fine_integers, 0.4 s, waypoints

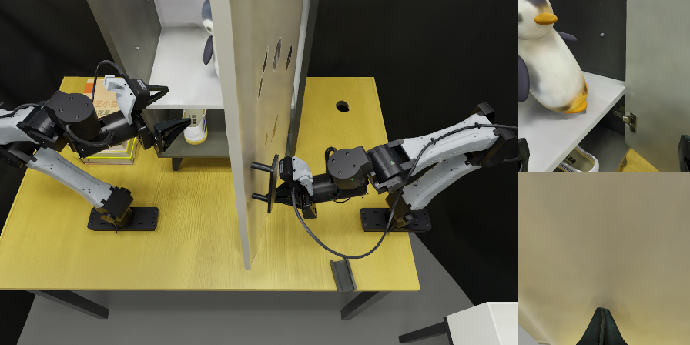R -79 -24 321, -2 93 -36, 100 2 1, 0. L 61 175 449, 57 -81 -11, -82 -57 -5, 94. Camera -414 0 998, 51 0 -86, 0 -100 0
-7868,-2384,32084,-14497,-14900,-10043,0,6146,17456,44898,17396,-9622,15910,9365

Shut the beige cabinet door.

-5212,3218,32183,-16722,-13147,-11546,0,7074,23784,44699,16729,-10483,14365,9364
